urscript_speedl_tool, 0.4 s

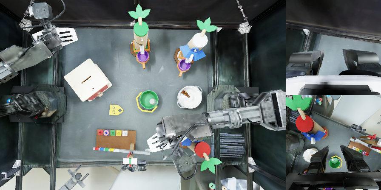R 125 613 -142, 20 89 -40, -92 2 -40, 39. L -309 648 295, -12 77 63, 98 1 18, 34. Camera 852, 3 100 6, 100 -3 0

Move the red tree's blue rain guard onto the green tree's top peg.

speedl(in_tool([-0.103, -0.193, 0.029, -0.08, 1.01, 0.04]), a=5) # right
rq_move(109) # right
speedl(in_tool([0.000, 0.000, 0.000, 0.00, 0.00, 0.00]), a=5) # left
rq_move(132) # left
